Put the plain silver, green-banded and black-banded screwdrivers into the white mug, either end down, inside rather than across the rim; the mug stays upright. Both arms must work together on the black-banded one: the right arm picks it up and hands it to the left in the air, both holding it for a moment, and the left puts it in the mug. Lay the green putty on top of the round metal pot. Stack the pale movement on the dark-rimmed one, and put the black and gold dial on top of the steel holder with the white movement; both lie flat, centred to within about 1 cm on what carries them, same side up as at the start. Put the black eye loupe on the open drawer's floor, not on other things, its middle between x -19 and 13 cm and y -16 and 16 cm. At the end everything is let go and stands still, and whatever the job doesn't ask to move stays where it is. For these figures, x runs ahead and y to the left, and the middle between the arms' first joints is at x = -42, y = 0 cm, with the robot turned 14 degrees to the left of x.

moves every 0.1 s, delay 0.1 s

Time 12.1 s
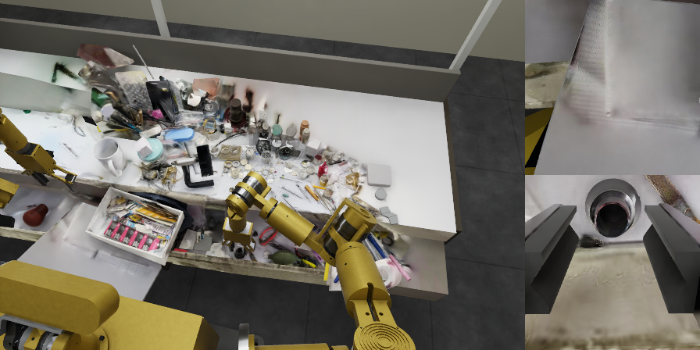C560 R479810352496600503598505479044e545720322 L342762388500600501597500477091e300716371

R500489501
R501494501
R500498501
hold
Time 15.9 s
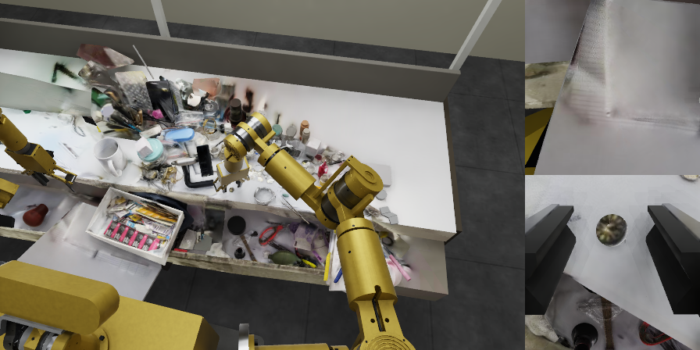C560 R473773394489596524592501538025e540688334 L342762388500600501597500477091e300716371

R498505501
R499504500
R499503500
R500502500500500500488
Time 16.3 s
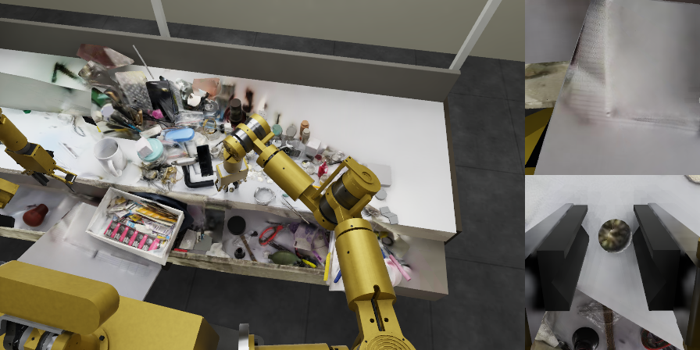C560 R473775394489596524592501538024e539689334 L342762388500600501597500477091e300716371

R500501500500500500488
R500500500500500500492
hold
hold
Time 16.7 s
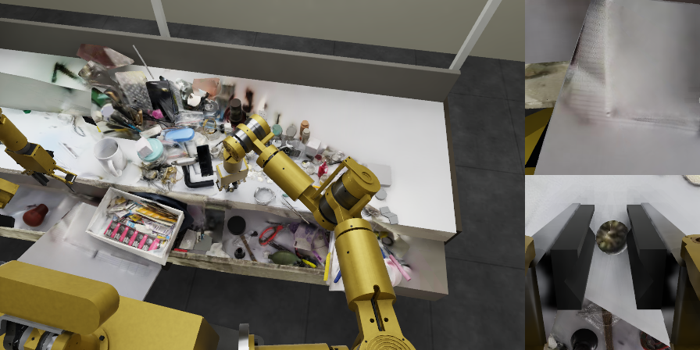C560 R473775394490596524592500538017e539689334 L342762388500600501597500477091e300716371

hold
R500495499500500500506
R500489499
R500487500
R500486501
R500486501
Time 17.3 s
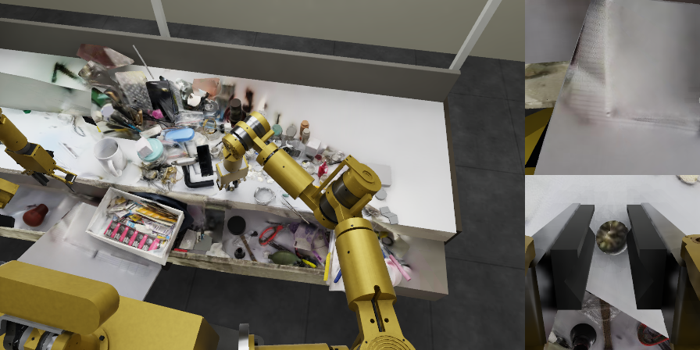C560 R473771394490597524592500539017e539687334 L342762388500600501597500477091e300716371

R499486501
R499491501
R500497501
hold
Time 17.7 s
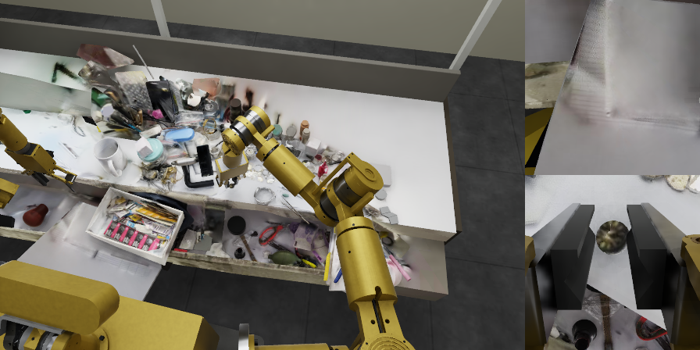C560 R473767394490596524592500538017e540685335 L342762388500600501597500477091e300716371

hold
R513494529505502503500e511501501
R546482584515506507500e535504502
R563479592516507506500e540505501
R542490546507505502500e522502500
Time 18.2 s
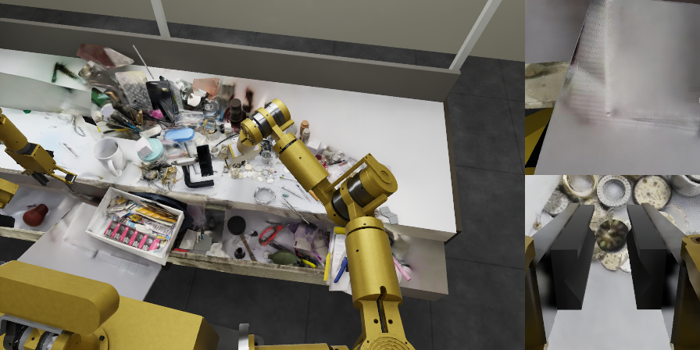C560 R484761415485591538594500535017e546685335 L342762388500600501597500477091e300716371

R513499510
hold
hold
hold
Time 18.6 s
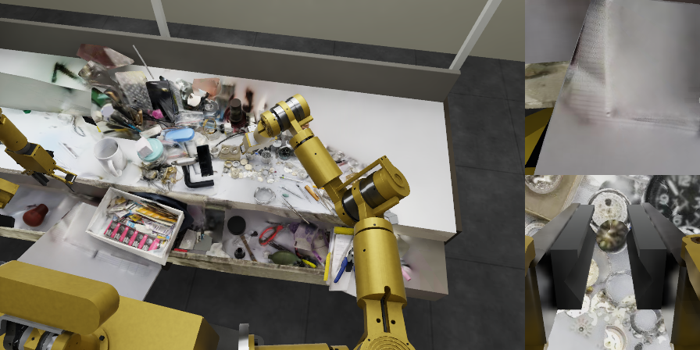C560 R491760423486590542595500532017e550686335 L342762388500600501597500477091e300716371

R498504504
R497507509
R495508510
R495509509
R496509505
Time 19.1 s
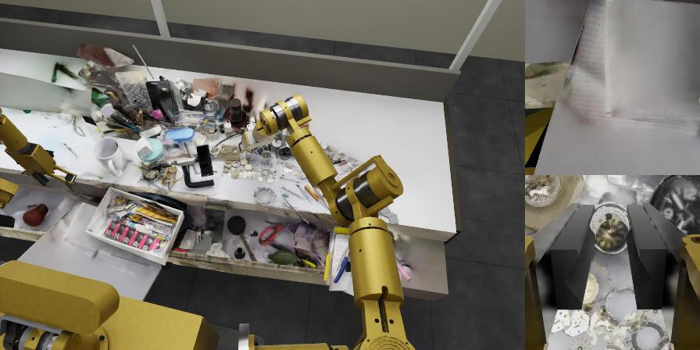C560 R489763427485590542595500532017e546686335 L342762388500600501597500477091e300716371

R498508502
R499507501
R500506500
R500503499500500500514
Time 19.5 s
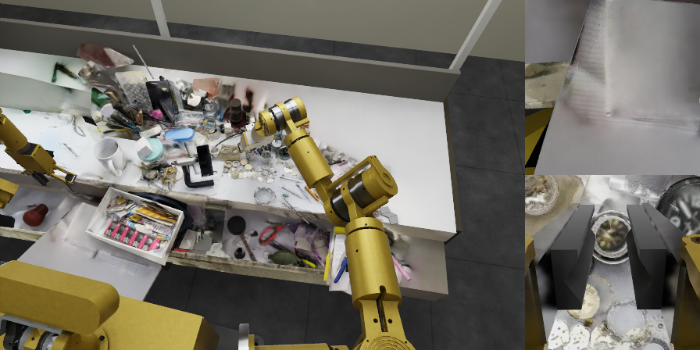C560 R488766427485590542595500532017e544686335 L342762388500600501597500477091e300716371

R500501500500500500509
R501501500500501500505
hold
hold
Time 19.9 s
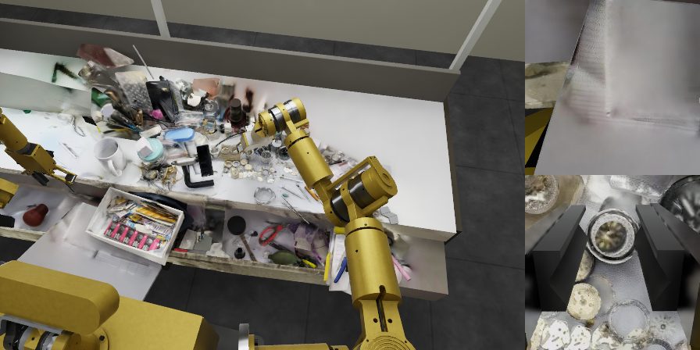C560 R488766427485590542595501532027e544687335 L342762388500600501597500477091e300716371

hold
R500497500
R500494500
R501495496504496502515
R502497490508492505515
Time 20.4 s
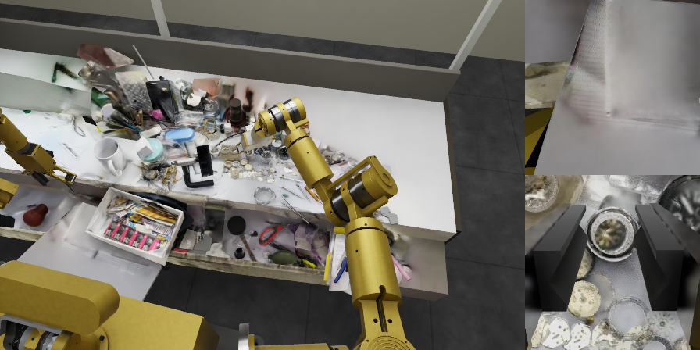C560 R487763427483588544594501535030e549689334 L342762388500600501597500477091e300716371

R509503487508492505510
R511504488507493504500
R509504488507493504500
R508503488507493504500
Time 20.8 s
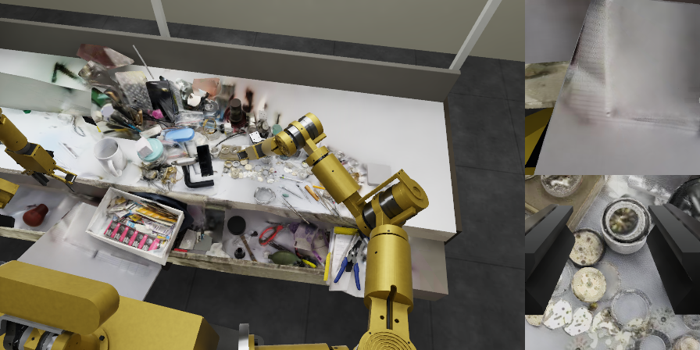C560 R488763423472582551589503545040e565696331 L342762388500600501597500477091e300716371

R508504492504496502500
R506503492504496502500
R504501491506495503500
R506503491505495503500
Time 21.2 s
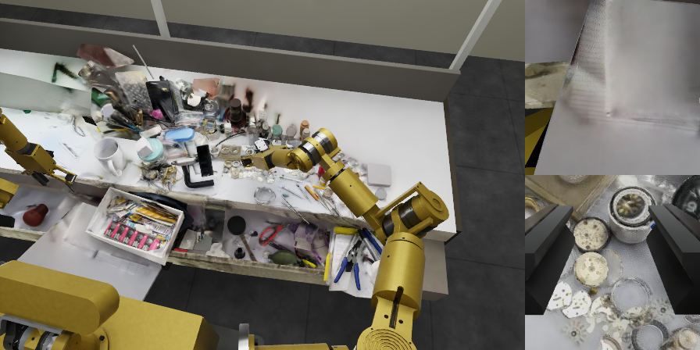C560 R489763419463574556585503553040e578701325 L342762388500600501597500477091e300716371

R505501492504496503500
R505499494504496503500
R504499494504496502500
R505500495503497502500
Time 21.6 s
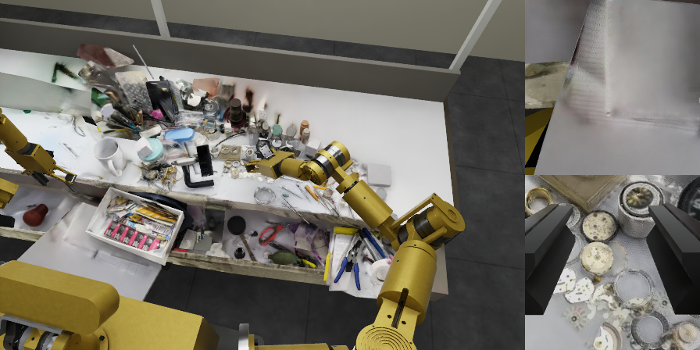C560 R490762416456569558581502559040e586704320 L342762388500600501597500477091e300716371

R503497492505495503500
R504495490507493504500
R507497489507492504500
R507498489507493505500
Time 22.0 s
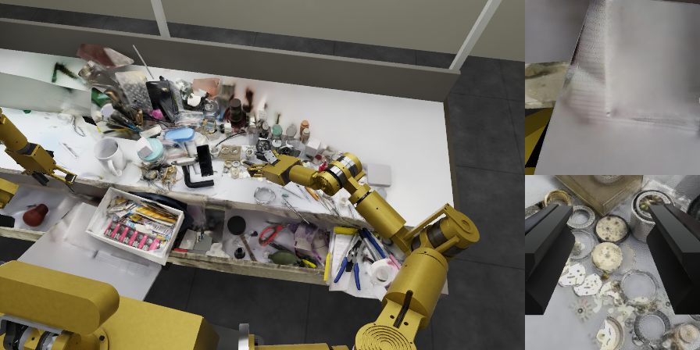C560 R490760412446560559573500568040e593707314 L342762388500600501597500477091e300716371

R506500493503497503500
R505505497
hold
hold
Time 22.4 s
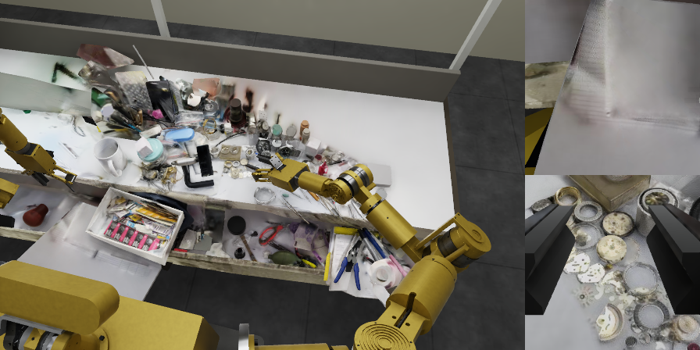C560 R492760410443557559571500570040e598708310 L342762388500600501597500477091e300716371

hold
R498504501500500500495
R498507502500500500495
R497507502
R497507502
R497507501
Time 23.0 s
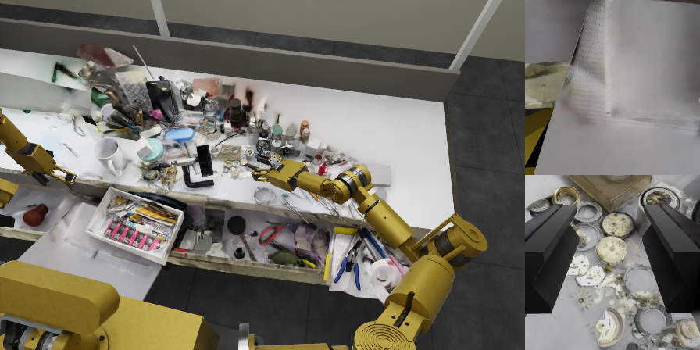C560 R491762411442557559571500570035e597709310 L342762388500600501597500477091e300716371

R498506501
R498506501
R498505501
R498505501
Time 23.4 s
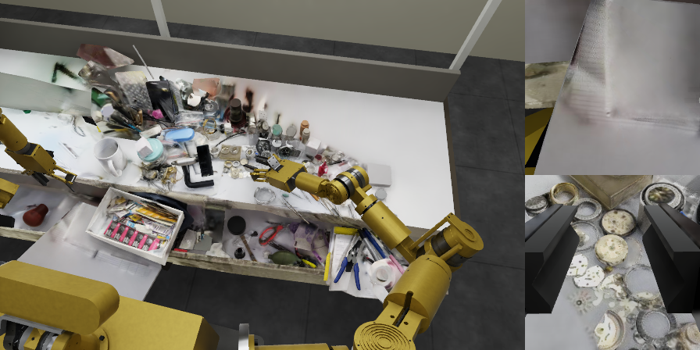C560 R490764412442557559571500570035e595710311 L342762388500600501597500477091e300716371

R498505502
R498504501
R499504500
R499503501
